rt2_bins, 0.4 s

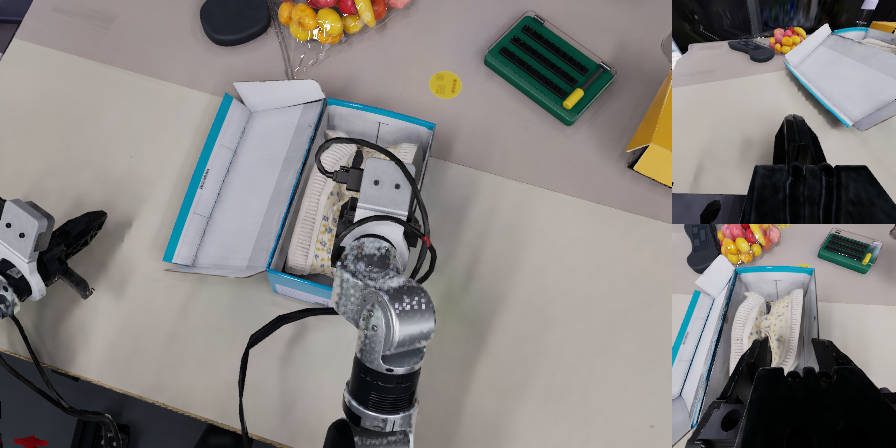R 409 48 116, 73 16 -67, 20 -98 -2, 52. L 287 355 68, 91 -24 -34, -25 -97 1, 0. Camera 84 -36 883, 35 15 -93, 40 -92 0

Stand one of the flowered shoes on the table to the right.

0 128 128 126 127 129 128 98 128 128 128 128 128 128 255
